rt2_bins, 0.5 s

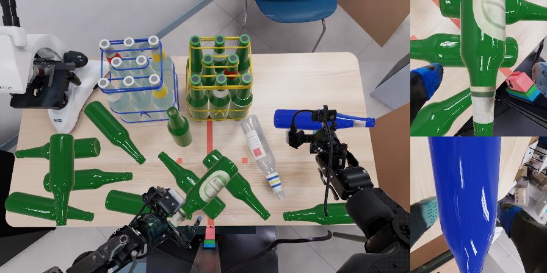R 388 -329 106, 66 -19 -73, 75 11 65, 61. L 150 63 151, 39 -57 -73, -70 -70 17, 91. Camera 155 -4 873, 25 2 -97, -1 -100 -2

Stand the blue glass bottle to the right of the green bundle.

0 140 134 145 63 126 162 201 128 128 128 128 128 128 0
